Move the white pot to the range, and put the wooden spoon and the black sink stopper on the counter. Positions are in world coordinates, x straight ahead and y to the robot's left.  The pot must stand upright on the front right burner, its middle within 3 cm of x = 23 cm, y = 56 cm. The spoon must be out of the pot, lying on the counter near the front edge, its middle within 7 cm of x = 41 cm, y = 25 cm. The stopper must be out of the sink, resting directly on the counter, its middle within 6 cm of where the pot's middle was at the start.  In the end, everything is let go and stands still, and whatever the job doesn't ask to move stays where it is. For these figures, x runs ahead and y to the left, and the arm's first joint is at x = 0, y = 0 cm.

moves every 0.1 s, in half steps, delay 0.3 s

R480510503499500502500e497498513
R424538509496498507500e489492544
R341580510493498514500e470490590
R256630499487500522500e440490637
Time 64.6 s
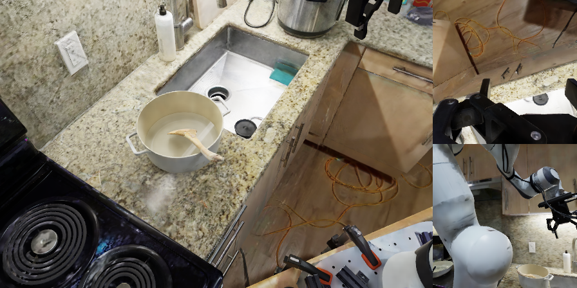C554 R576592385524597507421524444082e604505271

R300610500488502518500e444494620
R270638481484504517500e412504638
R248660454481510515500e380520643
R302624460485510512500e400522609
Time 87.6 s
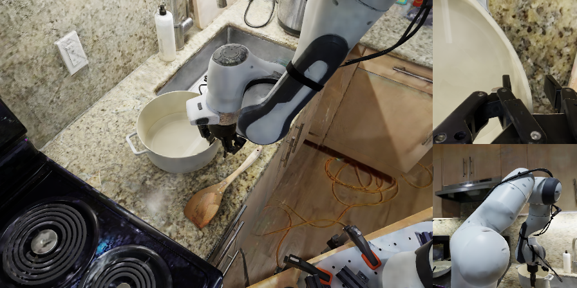C554 R501687380495600506584508447040e574537345

R488512495498500507500
R486512493500500506500
R488512493498498507500
R488512493498498507500
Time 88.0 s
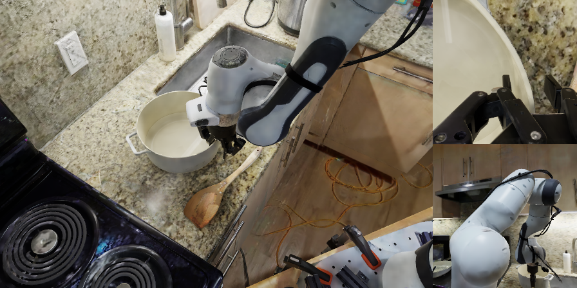C554 R500689381495600506584508447040e573538345

R488512493498498507500
R488512493498500507500
R490512492498500507500
R490512492498500507500
R490512492498500507500
R490512492498498507500
R490512492498498507500
R490512494498500507500
R492512494498500507500
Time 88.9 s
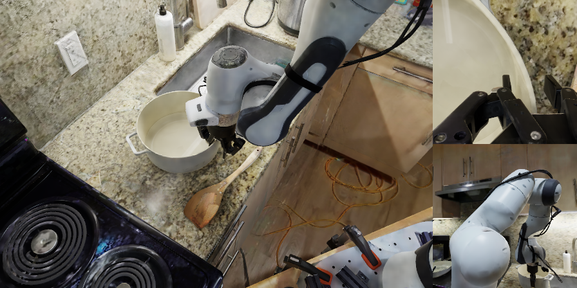C554 R500689381494600506584508447040e573538345

R492512494498500507500
R492512494497500505460
R494512493497500505460
R494512493497500505463
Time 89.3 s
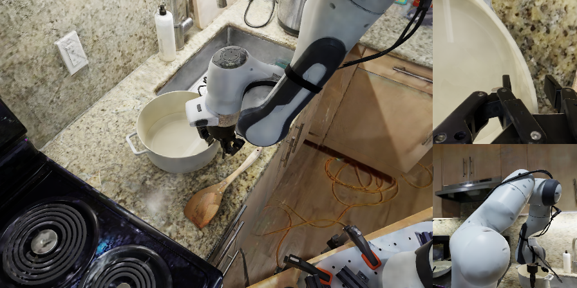C554 R500689381494600506584509447040e573538345

R494512493497500505472
R494512493497500505481
R499512490497500503490
R503514487497498503494
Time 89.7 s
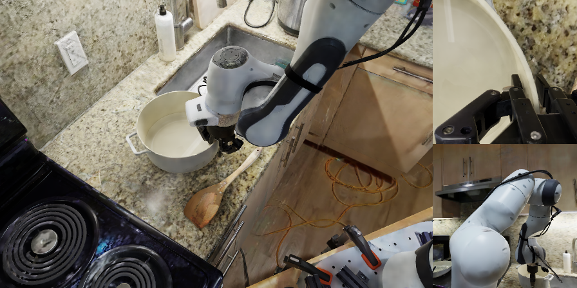C554 R499689381493600507584509447015e573538345

R503514487497498503494
R503514487497498503494
R503514487
R503514487
R503514487
R503514487
R501498489496500499494
R497484490493500496494
R496466493489500490494
R494450493488500487494
R495434497486500485494
R496422501488498485494
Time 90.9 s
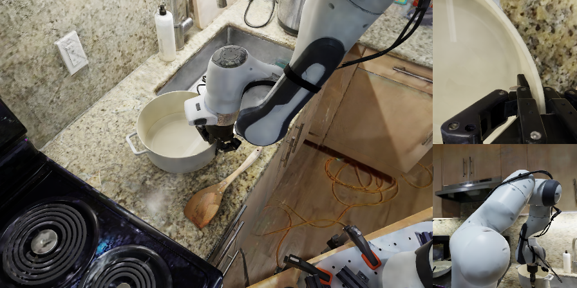C554 R498688381493600506584509447006e573538346

R499412502487498483494
R502402499487498483494
R511394495487498481494
R520386491487498481494
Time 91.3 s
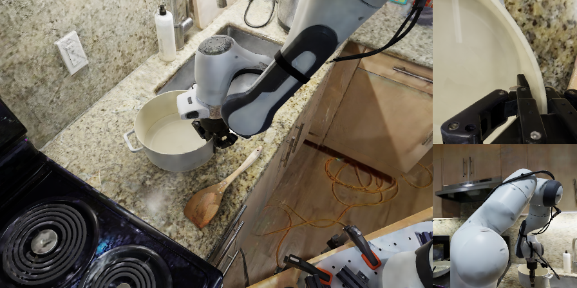C554 R497684381500600501584500446006e574538346

R526382487487496481494
R531378484487496483494
R530374482490496484494
R527370485490496486494
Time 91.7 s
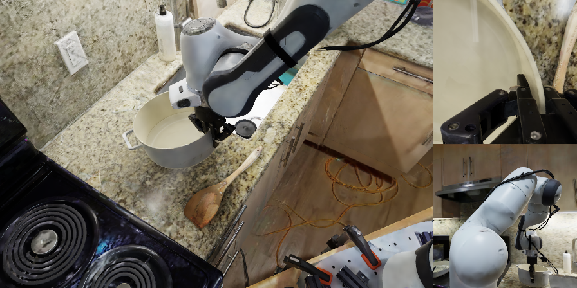C554 R498677380510599494583489446006e574536344

R519362485494496491494
R509352487497496495494
R501342487
R493356496505496503494
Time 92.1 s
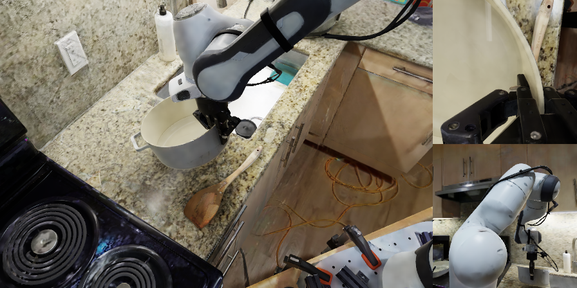C554 R504670376520597487581476447006e575532342

R486348495508494506493
R485340489508494508493
R485354491509494510493
R491344488511494510493
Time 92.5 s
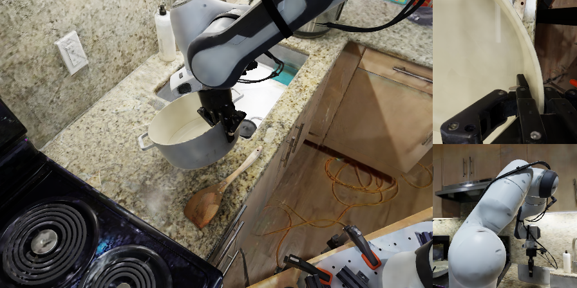C554 R507662373526595482579469448007e577529338

R496340485510494508493
R496356491510494508493
R496352486512494507493
R495358489512494507493
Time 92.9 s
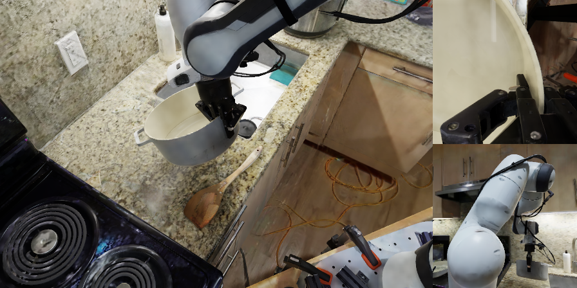C554 R507655370525595481579469448007e578525334

R493358489511494510493
R491372496511494510493
R488388503513494509493
R486402510513494509493
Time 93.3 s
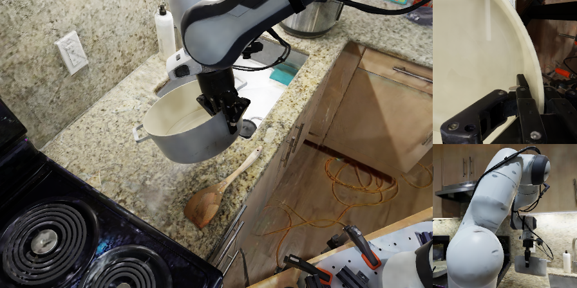C554 R508645366526595481579468448007e580519327

R485410512511494510493
R483412513511494510493
R481412515511494510493
R477410516511494510493
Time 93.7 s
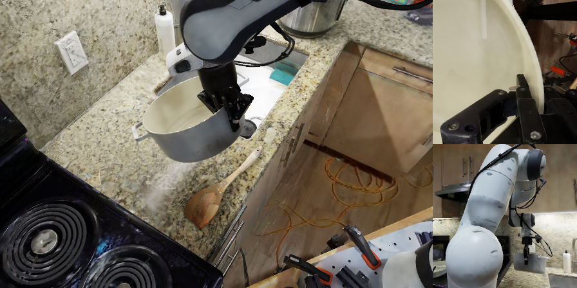C554 R509641364526595482579468448007e580516323

R476410519511494510493
R476408519511494512493
R476408519511494512493
R463406491511486512493
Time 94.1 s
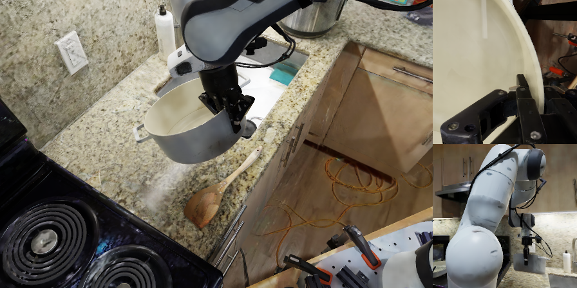C554 R510642364526595481579468448007e580516323

R450404465511478512493
R446404460511478512493
R440404445511472512493
R436404438511470512493
R433406435511468512493
R432406431511466512493
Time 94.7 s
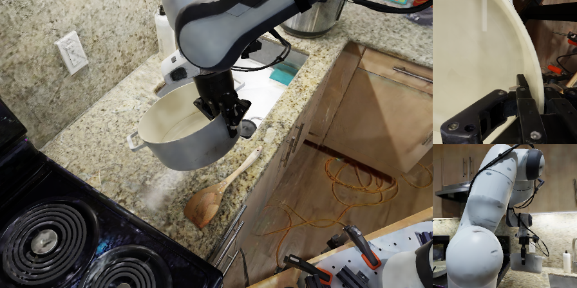C554 R507641358527595482582468454007e580515322

R430406429511466512493
R430406429511466512493
R430408429511466512493
R429408432509466512493
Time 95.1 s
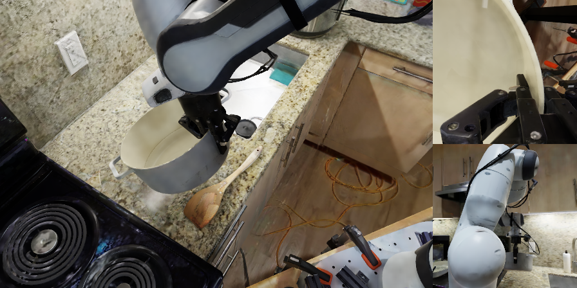C554 R501640346529595485588468465007e577514318

R429410432509466512493
R425412435509466512493
R423414435509466512493
R418416437509466512493
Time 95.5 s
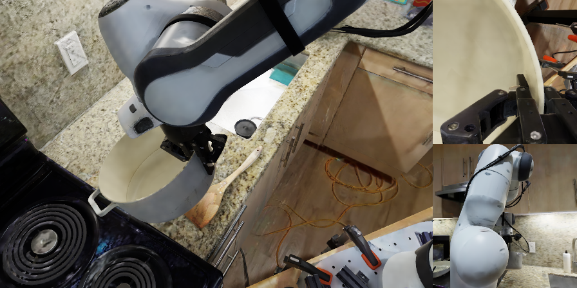C554 R494639333530595490592469478007e574514314

R412418440509466512493
R406420440509468512493
R398422440507470511493
R393422437505472511493
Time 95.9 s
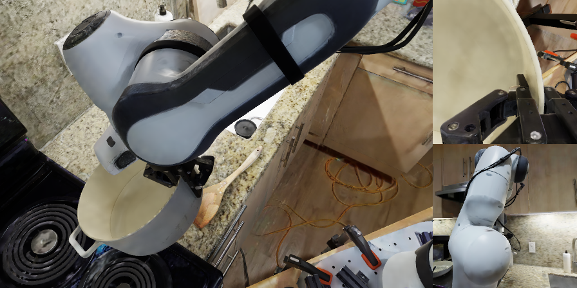C554 R489638320531595494595469491007e571514312

R388424436504474514493
R386424434504476514493
R386424434504476514493
R388426434503476512493
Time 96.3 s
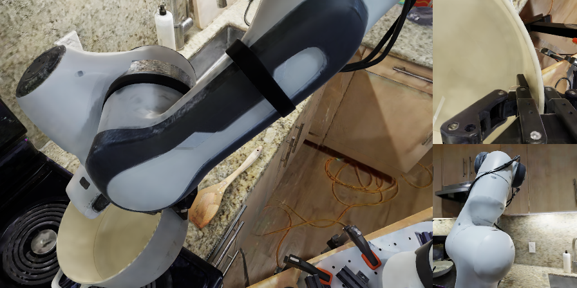C554 R482638309532595500595468505007e566516311

R390432433501476512493
R403444451501482512493
R415454466502486514493
R433462488502492514493
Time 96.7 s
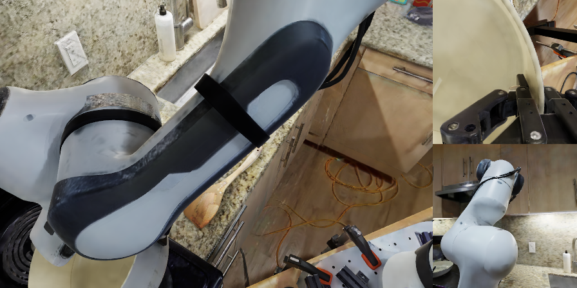C554 R473639297531595504594469516007e558521313

R448464505502496516493
R458468513503498518493
R462468514502498522493
R472472511501498527493
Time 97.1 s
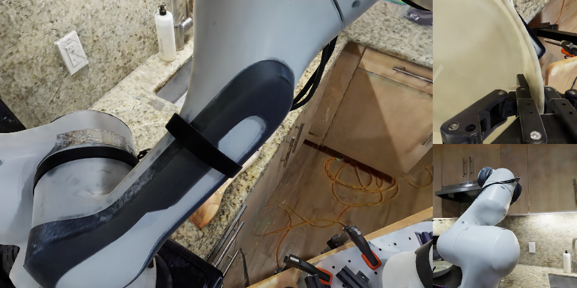C554 R469645290532595505592468523007e551526314

R482474509502498531493
R500500500500500500494
R500500500500500500494
R498480499501500496494
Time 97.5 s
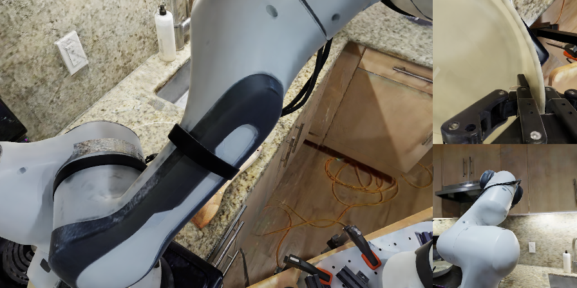C554 R469652292531595504592469522006e550529316

R493474498
R496470499
R498470501
R500470500
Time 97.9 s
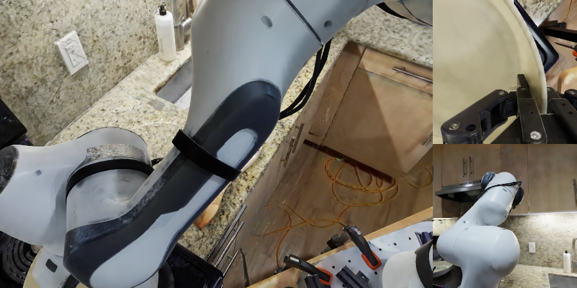C554 R469655292529596503593471522006e549530317

R500470500
R504472501503496503494
R508476500503496510494
R515482500501496520494
R521486501499498529494
R528490503499496537494
R536488505502496539494
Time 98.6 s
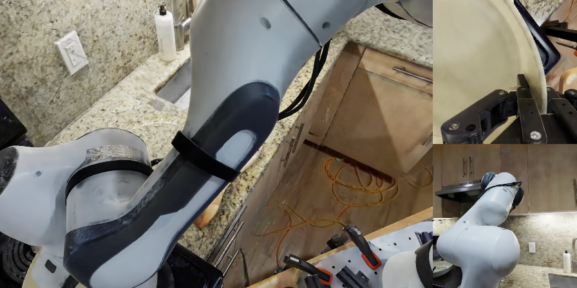C554 R468656292528596502594473521006e550530318

R541492508503496536494
R537490507505496534494
R531488507506498530494
R523490509507498525494
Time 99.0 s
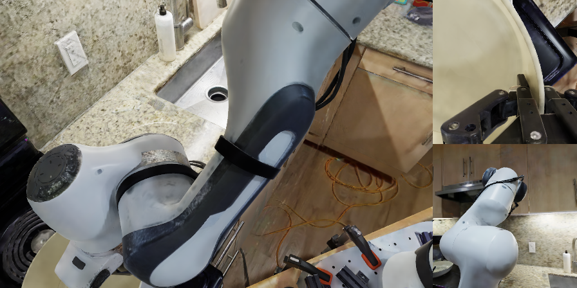C554 R470661292512599499597488522006e555526319

R513482509507498519494
R506482509506498517494
R503484510506498515494
R501482510507498513494
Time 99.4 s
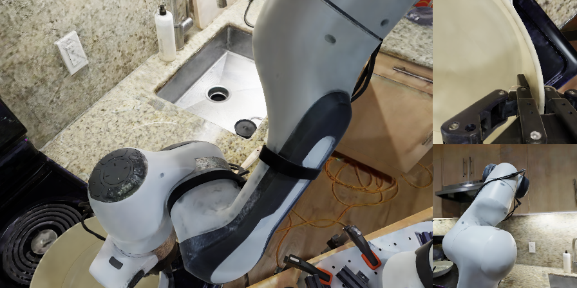C554 R474665291501600497598499522006e559523319

R500484508507498511494
R500486508507498511494
R498486509507500511494
R498488507505500511494
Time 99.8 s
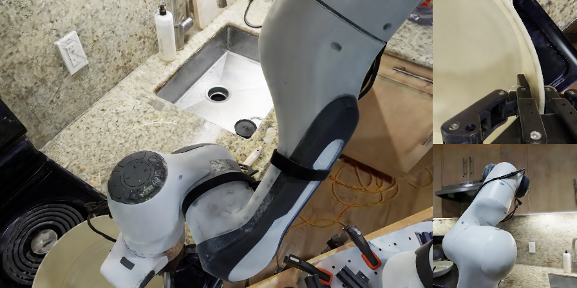C554 R475667292497600497597503522006e559523319

R496490507505500511494
R496490507504500509494
R493486506504500509494
R493482506504500507494
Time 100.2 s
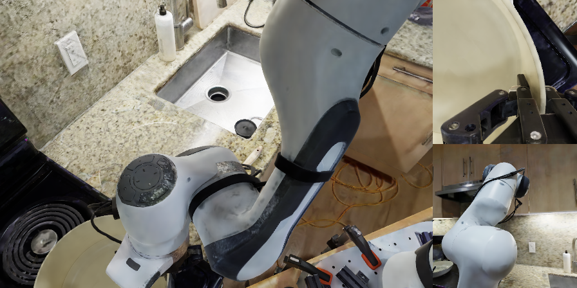C554 R475669292495600497597505523006e559523319

R491478504504500507494
R491478504504500507494
R491478504504500507494
R491478504504500507494
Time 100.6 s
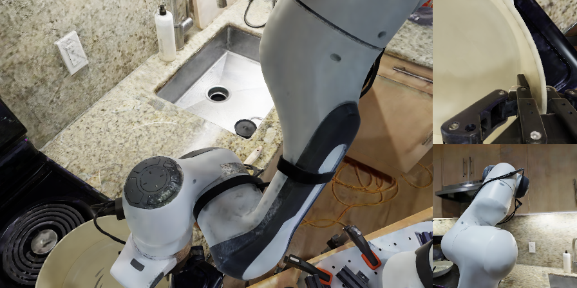C554 R476670292494600497597506522006e558524319

R491478504504500507494
R491478504504500507494
R491484504504500507494
R491490504503498505494
R493492504503498505494
R493498504
R493504504
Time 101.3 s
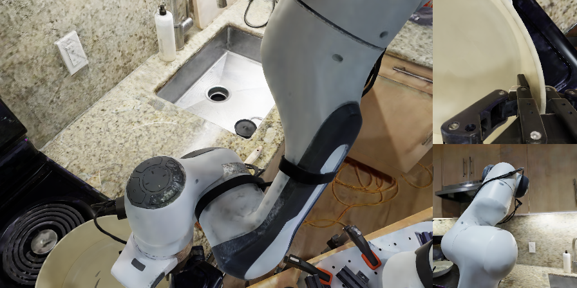C554 R476670292493600497597507522006e559523319

R492504502
R492508502
R492510500
R491510498
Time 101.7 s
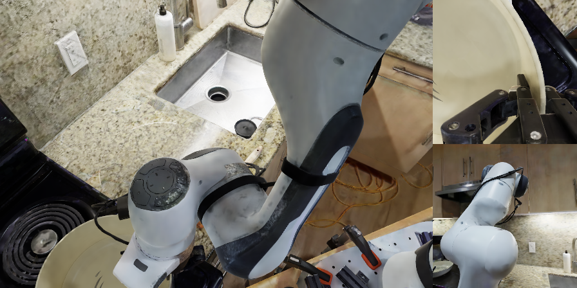C554 R476670293492600498597508523006e558523318

R493510498
R493510498
R493510498
R493510498
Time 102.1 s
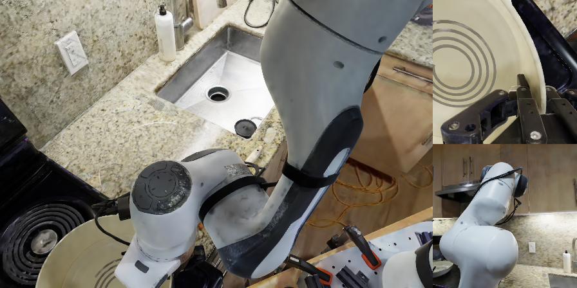C554 R476671293491600500597509523006e558523317

R493510498
R493510498
R493510498
R493510498
R495506497498500499540
R495504497498500499540
R495500497498500499540
R503498495497500497540
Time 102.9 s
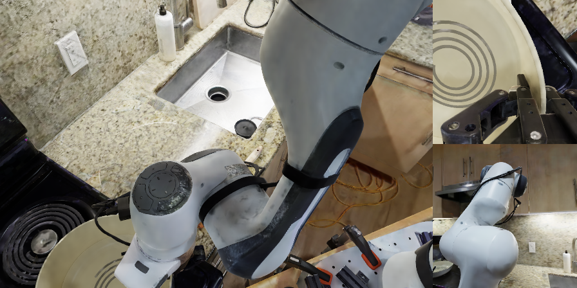C554 R475671293491600500597509523007e558523317

R511472493497500497540
R516446492497500495540
R526408495497500495540
R540384502497498490532
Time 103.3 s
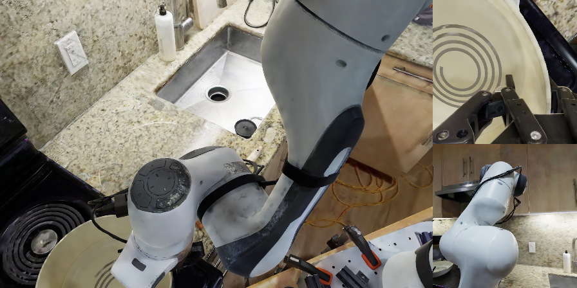C554 R473669294489599501597511523037e559522316

R561392513501502489523
R573410520503504489515
R573452520503504489507
R569484519503504489500
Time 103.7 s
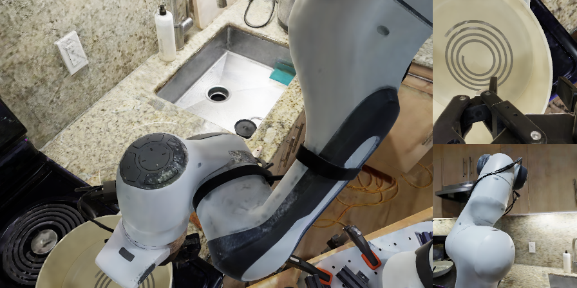C554 R471654292486599498597514521071e567516312

R558500516501504489500
R546500509498504492500
R534496504494504493500
R525492500491504496500
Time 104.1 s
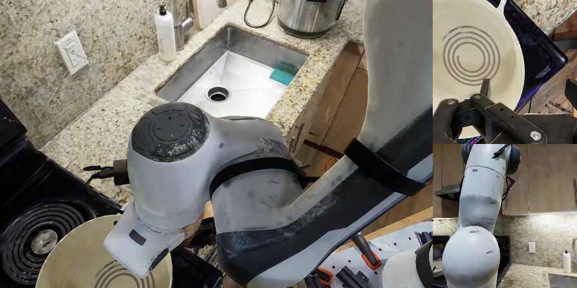C554 R479645295488599501598511518082e578508301

R520488497491506496500
R517484494491506498500
R512482491491504498500
R505482488490502501500
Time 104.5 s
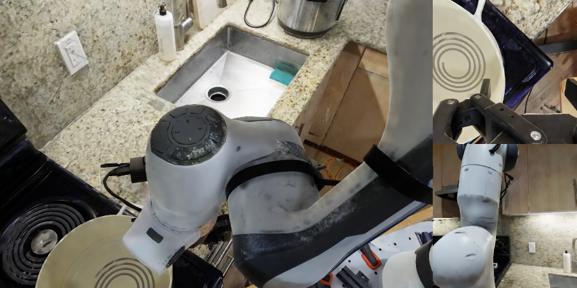C554 R485646297491599504598509515082e581507298

R500480485490500501500
R496480486488500501500
R494480485488500501500
R492480486490498501500
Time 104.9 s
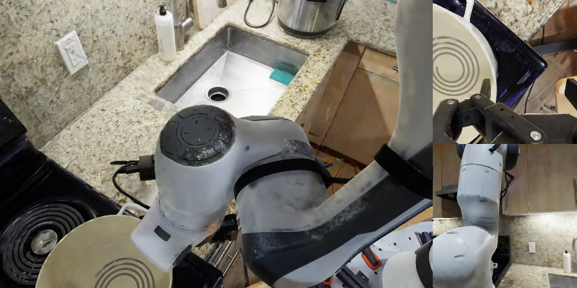C554 R487647298491600505599508513082e583507298

R492480486490498501500
R492480486490498501500
R492480486490498501500
R492480486490498501500
R492480486490498501500
R493480487490498501500
R492482492492498500500
R493486496
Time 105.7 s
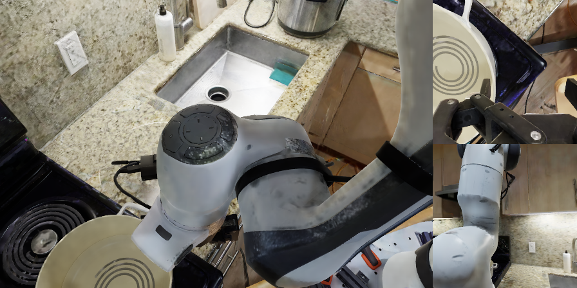C554 R488646298491600504599508513082e583507299

R495490497
R496492499
R496494501
R495494503
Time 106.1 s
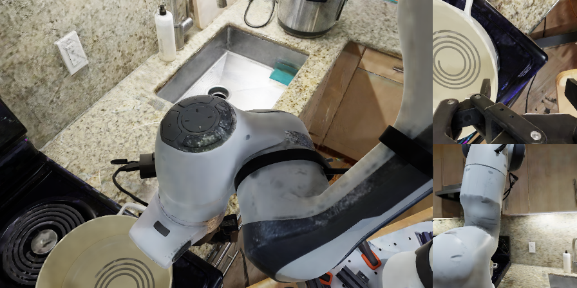C554 R487645296491600500599509512082e585507302

R495494503
R495494503
R495494503
R495494503
R495494503
R496494501
R498496501
hold
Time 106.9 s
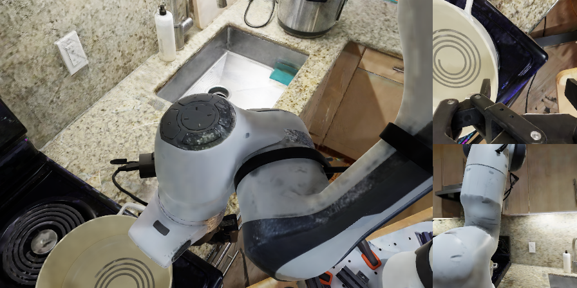C554 R487645296491600500599509512082e585507303

hold
hold
R493496504499502502500e501500502
R475482517497508505500e504504514
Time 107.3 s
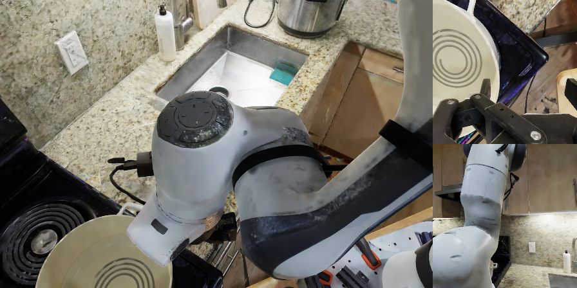C554 R487644296491600500599509513082e585507303

R450464540494518510500e506508531
R423444570489530515500e508514554
R405430603484542517500e508524579
R397426636478552518500e508534601
R399434669473560517500e504548619
R412456703471568514500e499562630
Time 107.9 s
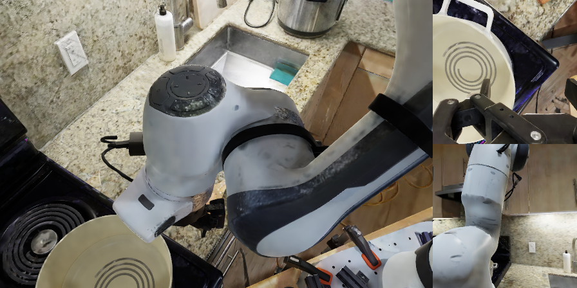C554 R479638304486599499599514505082e586508307

R432490730469574508500e489578639
R460534752469580500500e479594642
R490584765469582493500e468608639
R522632769473584484500e456622633
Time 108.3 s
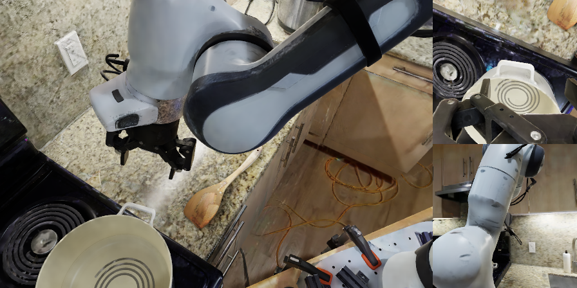C554 R466627332475597496594523474082e587514320

R516614680480558487500e459596595
R536638672485556481500e452602585
R563658678491560473500e444606572
R603684705497566464500e434614565
